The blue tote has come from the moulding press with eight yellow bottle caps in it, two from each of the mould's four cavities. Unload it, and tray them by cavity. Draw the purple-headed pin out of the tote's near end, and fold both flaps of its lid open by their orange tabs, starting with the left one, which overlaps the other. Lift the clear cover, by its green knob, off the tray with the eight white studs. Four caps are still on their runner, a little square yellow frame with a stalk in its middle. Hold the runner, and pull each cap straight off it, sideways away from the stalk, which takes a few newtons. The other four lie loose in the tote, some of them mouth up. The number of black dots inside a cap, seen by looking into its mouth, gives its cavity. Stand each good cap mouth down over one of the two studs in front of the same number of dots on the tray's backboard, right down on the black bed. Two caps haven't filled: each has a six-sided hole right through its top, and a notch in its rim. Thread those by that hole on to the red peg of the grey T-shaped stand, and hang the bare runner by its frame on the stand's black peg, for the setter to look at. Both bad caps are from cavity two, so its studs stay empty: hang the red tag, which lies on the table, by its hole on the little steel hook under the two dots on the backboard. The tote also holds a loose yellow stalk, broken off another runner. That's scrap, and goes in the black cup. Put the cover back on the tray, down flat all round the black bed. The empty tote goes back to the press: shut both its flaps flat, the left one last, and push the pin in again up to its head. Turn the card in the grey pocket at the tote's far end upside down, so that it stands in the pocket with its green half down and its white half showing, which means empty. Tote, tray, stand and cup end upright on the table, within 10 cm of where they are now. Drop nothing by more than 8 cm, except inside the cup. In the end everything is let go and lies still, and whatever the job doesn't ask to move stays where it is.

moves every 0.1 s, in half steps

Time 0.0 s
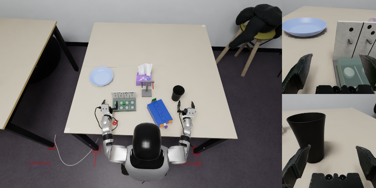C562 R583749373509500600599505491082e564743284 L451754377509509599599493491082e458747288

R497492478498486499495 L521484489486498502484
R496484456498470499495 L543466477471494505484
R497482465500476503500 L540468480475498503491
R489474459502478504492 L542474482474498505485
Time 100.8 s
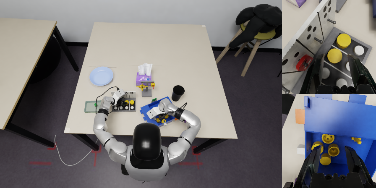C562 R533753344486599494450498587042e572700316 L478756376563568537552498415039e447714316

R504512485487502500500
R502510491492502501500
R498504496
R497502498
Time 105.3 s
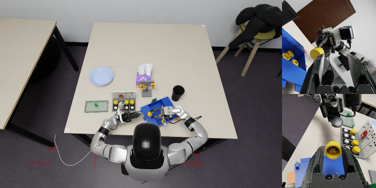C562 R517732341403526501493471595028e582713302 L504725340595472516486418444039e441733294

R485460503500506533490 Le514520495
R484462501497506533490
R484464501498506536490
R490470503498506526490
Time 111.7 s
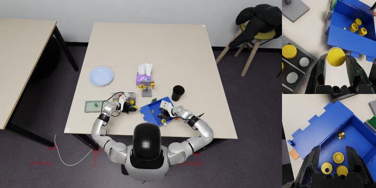C562 R533746347440576524537500593044e585700302 L495746358578560520549463421029e444720310

R530538510476520462500 L469530534516494548490
R533540510476520462500 L469530534516496548490
R537538511478522460500 L472528534516496545490
R533532510480520464500 L474526531515496539490
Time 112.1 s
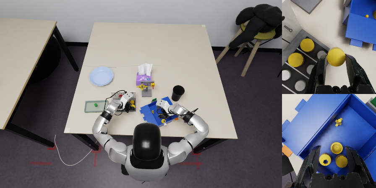C562 R537752349460590518546502589044e580700308 L490752363559576527557484419029e446717313

R525524507485516473500 L479520524512496530490
R521512506492510484500 L485514519510498520490
R512504504498506493500 L491512516507498513490
R506498505 L493512515507498508490
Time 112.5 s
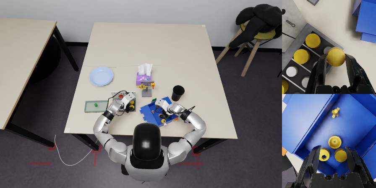C562 R540755349469594515550503586044e578700311 L489756364550582529558493419029e447717314

R504498505 L492510517507498508490
R501498506 L492510517507498508490
R502498507 L492512514507496508490
R502498504 L493508515506496505490
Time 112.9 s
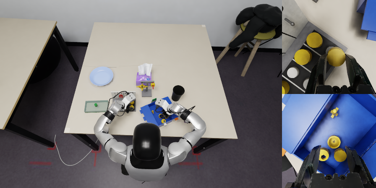C562 R540755349469594515551503586044e578700311 L488758365547583530558496419029e447718314

L493502512505498504490
L496496512
L494494511
L496492512
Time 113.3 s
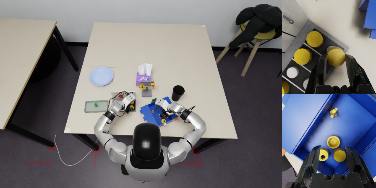C562 R540754349470594516551502586044e578700311 L488759365546583530558497419029e448718314

L496492512
L497492510
L500494507
L499496504
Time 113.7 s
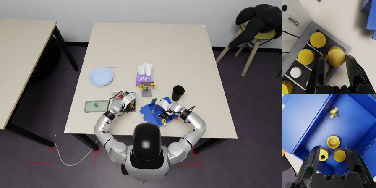C562 R540754349470594516551502586044e578700311 L487759366546583532559499419029e448718315

L502498501
hold
hold
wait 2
R499516502 L500508500
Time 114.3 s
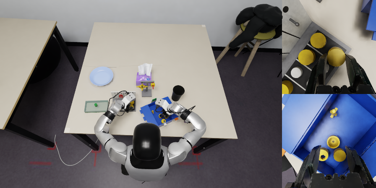C562 R540755349470594516551502586044e578700311 L488758366546583532559499419029e448718315

R500534503 L500516500
R498546503500500500496 L499524502501500498490
R500550507 L496528499
R501544508 L496520499
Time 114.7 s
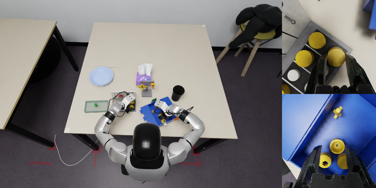C562 R538762348467594513552506585041e577703312 L488761366547582533559499419029e448720314

R507540510506498495500 L497510500
R508526509506498495500 L500506500
R509520504504498495500 L502508501
R510516497499496494460 L505508504
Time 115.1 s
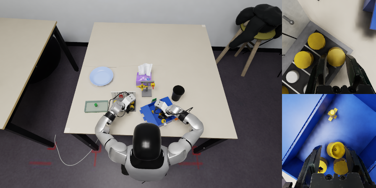C562 R538764351467593517553503585034e576705312 L488762367547582533558499419029e448720314

R509516494499496494460 L504506505
R510516493498498493474 L500506503
R508508503505498494493 L500508500
R506506502504498495500 L500506500
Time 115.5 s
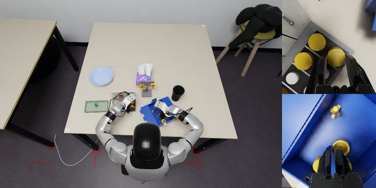C562 R539765349467593514552505585004e576705312 L488763367547582533559499419029e449720315

R506506502 L501506498
R506486502 L501506498
R508472503 L501506498
R503462502 L501506498
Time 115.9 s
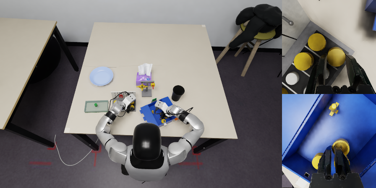C562 R540763350470594515552503585004e577704311 L488763367546582533559499419029e449720315

R496470505 L501504498
R496474502
R496474499
R494472501
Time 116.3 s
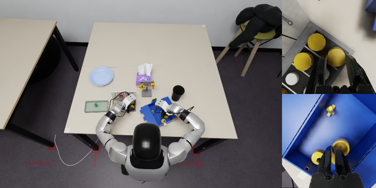C562 R541759350471594517552500586003e577702311 L489763367546582533559499419029e449721315

R492476497
R492478497
R492478497
R491478498
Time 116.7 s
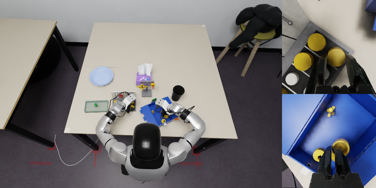C562 R541756350471594517552500586003e577700311 L489763367547582533559499419029e449721315

R493482500
R494488498
R494492498
R493494500
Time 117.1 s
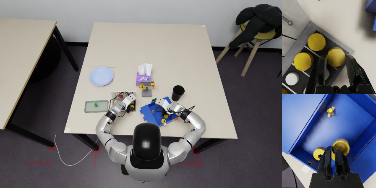C562 R541754350471594517552501586003e577700311 L489763367547582533559499419029e449721315

R491494498
R491494498
R493496500
R496498499
hold
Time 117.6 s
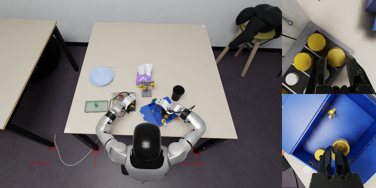C562 R540754350470594516552502586003e577700311 L489763367547582533559499419029e449721315

hold
hold
hold
R489490501492504514498 L498502499499498502514
R479480504485506529498 L498500499499498502511
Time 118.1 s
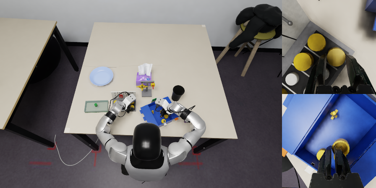C562 R539753350466593514552506585003e577700311 L489763367546582533559499419035e449721315

R472474507481510538498 L498500499500500500508
R471472508481510541498 L496496502
R471474505480510540498 L498494503
R471476505478510541498 L498494503
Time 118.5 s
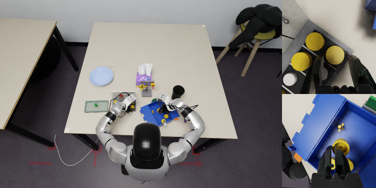C562 R533748351446584506552528581003e577700312 L489764367546583532559499419039e449721314

R472478504480510540498 L496466499504500495500
R476478505482510537498 L493436492506504492500
R482482504485508529498 L497434490507504490500
R479480504484508531498 L513442487513512480500
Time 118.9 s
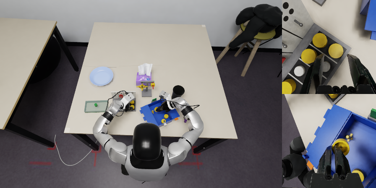C562 R529744352430571501548546574003e575702313 L487756366549580535558500418039e445718312

R476478505480508535498 L521448486519516472500
R474476505480510540498 L523448487524520465500
R475474506478512541498 L527444488526520462500
R475472506478512541498 L526444489529520462500
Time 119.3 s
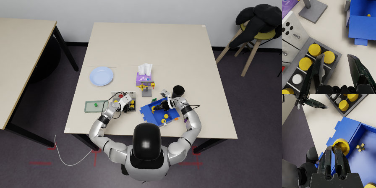C562 R524740352416554498540564565003e573705314 L490749363567564538549500413039e441719307

R472470507478510541498 L524440488529520462500
R474472508478510541498 L523440490531522463500
R475472506477510543498 L521440489529520462500
R477472507477512543498 L519442489528520463500
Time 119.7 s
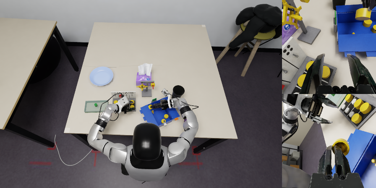C562 R518735354405531498525580554003e571708316 L494740361583542537539505408039e439722303

R475470506478512541498 L518446486526518462500
R474470505478510541498 L518446486528518463500
R475470506478510541498 L518448486526518462500
R475472506476510542498 L517450485526518462500
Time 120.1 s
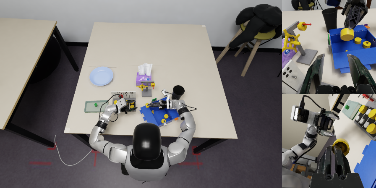C562 R513730355400507502507590543003e568713316 L497732358593518532530513405039e441727301

R475470506477510543498 L515452484526518462500
R475470506478510541498 L517462481525518464500
R477468507478510541498 L519468479527518465500
R485480503485506526498e484532495 L512484484515512477500
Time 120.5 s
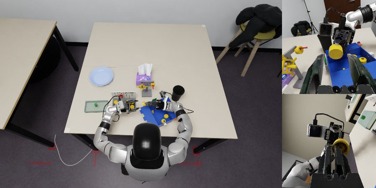C562 R508725356402484508487594531003e566718315 L501725355597493522523521405039e445732302

R493490502492502514498e488520496 L503494492507506490500
hold
R502516497500498493498
R498514493500498493498
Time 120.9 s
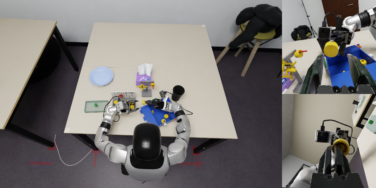C562 R509722357403477510481594529003e565720315 L501725355597491520522523405039e446733302

R496514495500498493498
R496512495500498493498
R500508497
R500504497
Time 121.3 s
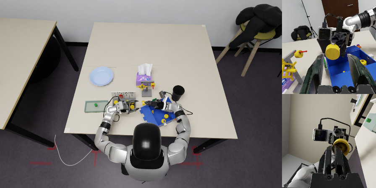C562 R508724356403479510483594529003e565720315 L501725355597490520522523405039e446733302

hold
hold
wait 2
L510506507501502496505
L516510512502504491505
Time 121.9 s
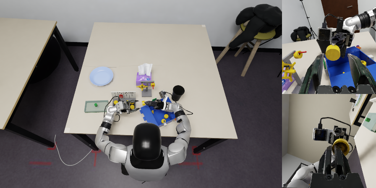C562 R508724356402480509484594530003e565720315 L502725355597488519521522405042e447733303

L519512515503506492500
L513512513504504495500
L514508508
L516504505
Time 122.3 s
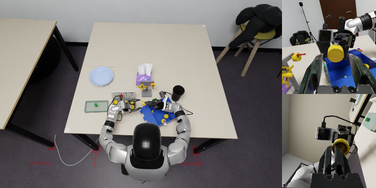C562 R508724356402480509484594529003e565720315 L505727357597483517520522405043e452735305

L518500503
L519500505
L518500503
L512500501500502503460
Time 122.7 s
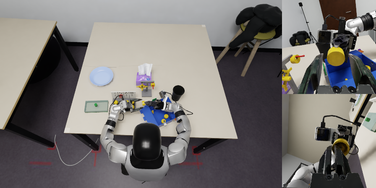C562 R508724356402480509484594529003e565720315 L507726358597483517520522405036e453735306

L506500502500502503460
L503500500502502501471
L503500500502500501472
L503500500502500501472
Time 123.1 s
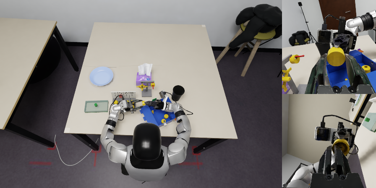C562 R508724356402481510484594530003e565720315 L508727358597484516520522405029e453735306

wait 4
R500500500500498500514
R500500500500498500511
R497502500500500500507
hold
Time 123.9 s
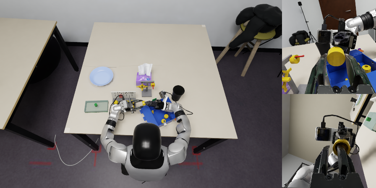C562 R508724356402480509483594529014e565720315 L508727358597484516520523405029e453735306

hold
hold
R529508495508500496500 L474506495496498505490
R557518491516500489500 L446514491491496511490
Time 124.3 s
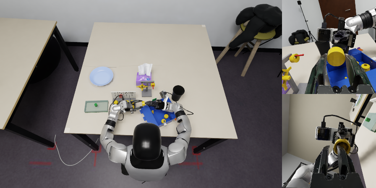C562 R511724356402481509484593532014e566720314 L506728357598487517519522404029e451734305

R551530483526498479500 L434522487486490522490
R529532482532498474500 L437526490481486531490
R510530480536496472504 L446528489479486534490
R508528483539498472500 L447528490477486533490
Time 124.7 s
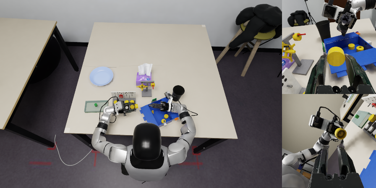C562 R516729353400493505497587549016e571718311 L495733355597508524522516404029e442729300

R508530483539498472505 L445528493477484533490
R505528484539498472500 L444530495478482536490
R507526488538498471500 L442528501478482536490
R509526489539496469500 L441530505478482536490
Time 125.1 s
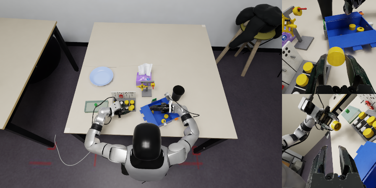C562 R517733350400509504509573568019e575718308 L486738354590533529528509404029e436722296

R507528490538494471500 L441530511478482536490
R509530494536492470500 L440532512478482539490
R510532497534490468505 L439536517475482539490
R512532501536488467505 L437538520475482539490
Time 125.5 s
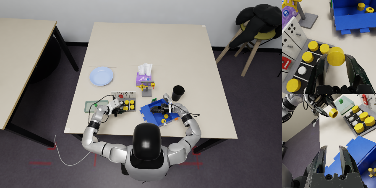C562 R518738349403525502516555582023e576717308 L478742356578554530534504406029e434716298

R511528506534484468500 L435538526475480539490
R512526507533482467500 L432540526476478542490
R514528511528482466500 L430540529474478543490
R515530514527482465500 L432542529473478542490
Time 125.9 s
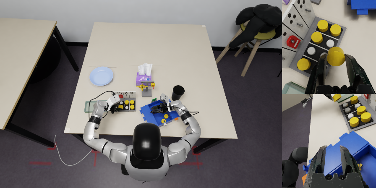C562 R520742350410543497514535593024e575714310 L469747361561574528541501409029e437713304

R517532518527480465500 L430546529473478542490
R514530518524478465500 L429546526474478541490
R512522514515486477500 L444532517482484529490
R513520513511488479500 L457536507487488520490
